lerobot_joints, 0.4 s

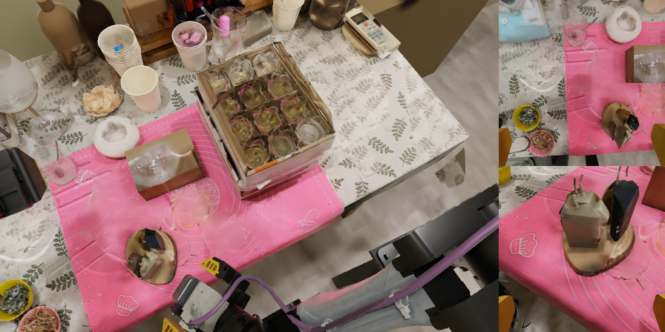R joints 93 114 55 14 50 37, 104 167 46, 75 49 -45, 55 -83 2, 93. L joints 12 78 97 -84 6 11, 272 313 292, 43 -1 -90, 0 -100 1, 93. Camera 30 89 685, 35 -16 -92, -42 -91 0
{"right_j1.pos": 93.1, "right_j2.pos": 114.1, "right_j3.pos": 54.8, "right_j4.pos": 14.1, "right_j5.pos": 50.4, "right_j6.pos": 36.7, "right_grip.pos": 100, "left_j1.pos": 12.2, "left_j2.pos": 77.9, "left_j3.pos": 96.8, "left_j4.pos": -84.3, "left_j5.pos": 5.6, "left_j6.pos": 11.0, "left_grip.pos": 100}

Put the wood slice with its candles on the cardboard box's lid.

{"right_j1.pos": 92.0, "right_j2.pos": 117.5, "right_j3.pos": 56.2, "right_j4.pos": 19.2, "right_j5.pos": 52.2, "right_j6.pos": 34.5, "right_grip.pos": 100, "left_j1.pos": 12.2, "left_j2.pos": 77.9, "left_j3.pos": 96.8, "left_j4.pos": -84.3, "left_j5.pos": 5.6, "left_j6.pos": 11.0, "left_grip.pos": 100}
